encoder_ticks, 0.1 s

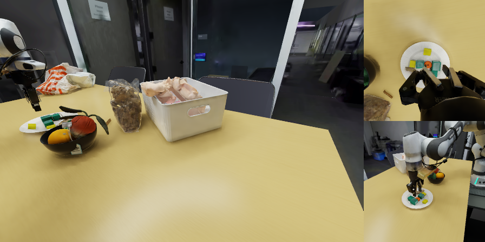R joints 45 36 8 -84 -4 118 67, 432 559 87, -7 0 -100, 23 97 -2, 55. Camera 153 -347 341, 79 40 -46, 44 -90 -2
2564,2463,2137,1095,2008,3393,2809,55

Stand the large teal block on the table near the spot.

2566,2513,2128,1151,2008,3401,2834,56
